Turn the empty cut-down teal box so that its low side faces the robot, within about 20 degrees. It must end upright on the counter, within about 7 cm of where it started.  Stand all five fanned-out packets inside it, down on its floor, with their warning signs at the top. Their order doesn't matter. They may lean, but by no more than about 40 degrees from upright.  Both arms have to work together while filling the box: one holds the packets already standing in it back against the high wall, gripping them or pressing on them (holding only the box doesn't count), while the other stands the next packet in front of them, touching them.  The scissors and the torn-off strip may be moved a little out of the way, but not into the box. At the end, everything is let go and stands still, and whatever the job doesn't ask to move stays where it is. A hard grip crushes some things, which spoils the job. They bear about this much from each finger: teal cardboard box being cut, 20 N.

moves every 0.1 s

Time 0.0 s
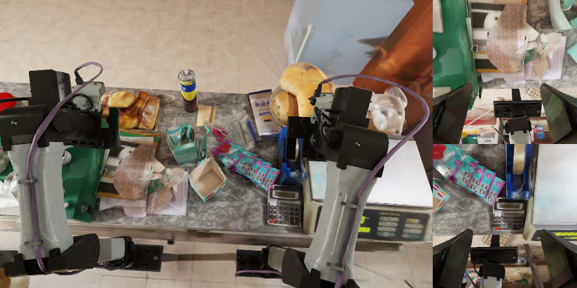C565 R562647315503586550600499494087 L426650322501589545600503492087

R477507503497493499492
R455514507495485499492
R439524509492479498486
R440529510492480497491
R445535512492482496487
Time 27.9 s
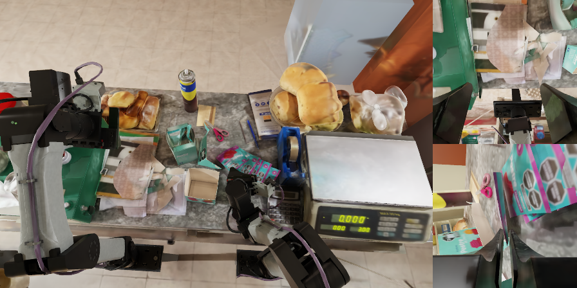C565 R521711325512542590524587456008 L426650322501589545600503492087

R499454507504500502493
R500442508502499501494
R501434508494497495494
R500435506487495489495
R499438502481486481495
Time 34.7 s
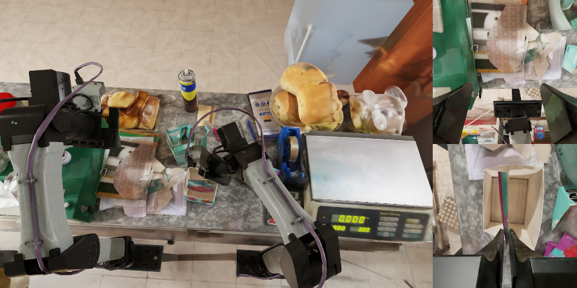C565 R498691307437577498512512599006 L426650322501589545600503492087

R502522511495505496495
R504518508497504497495
R504515507499504497495
R504512506499503498495
R504511505499503497495
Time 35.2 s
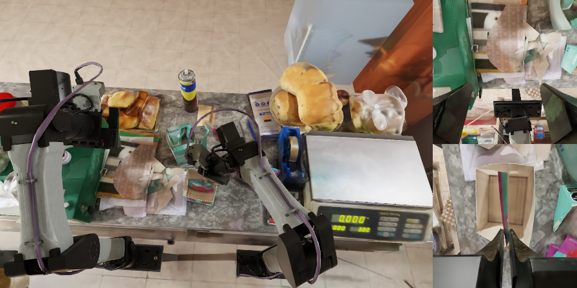C565 R497694308437578497513515598006 L426650322501589545600503492087

R504510505499503497495
R504510504499503497495
R504510504499503497495
R504510504499503497495
R504509503499502497495
R503506502
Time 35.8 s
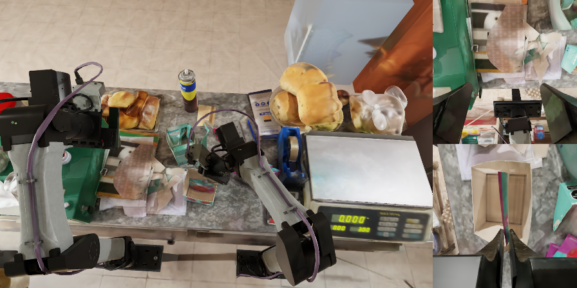C565 R498696309438579497515515598006 L426650322501589545600503492087

R502503502
hold
hold
hold
hold
R500500499500500500514
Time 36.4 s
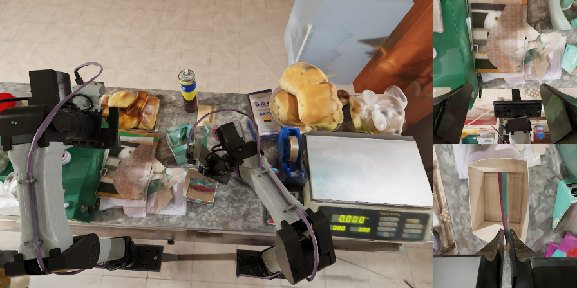C565 R498696309439579498516515598007 L426650322501589545600503492087

R500500499500500500509
R500500499500500500506
hold
hold
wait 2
R501492500 L511509499495489496494
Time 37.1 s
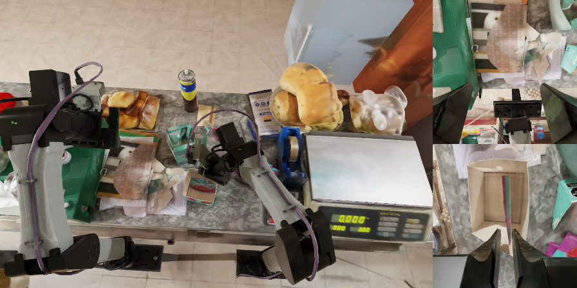C565 R498697309439579498516515598015 L426650322501589545600503493086

R501483501 L523517497489478491494
R510472499 L533526495484469487491
R519462498 L536533493480463485494
R530469505501511497500 L537536490478460485491
R536479510501521494500 L539534489478458485494
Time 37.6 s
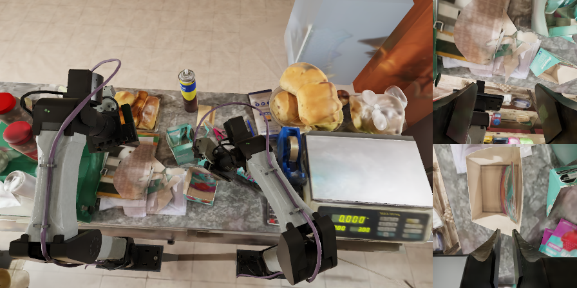C565 R504691312441580502524515596015 L440658322503595532596488526072

R539489524501530490507 L541533488477457485491
R541496538500535488507 L542533488477457485494
R535502547500538487509 L544534488477457485490
R527504556502540487505 L546534488477457484493
R518509558503540486506 L552532490478458483490
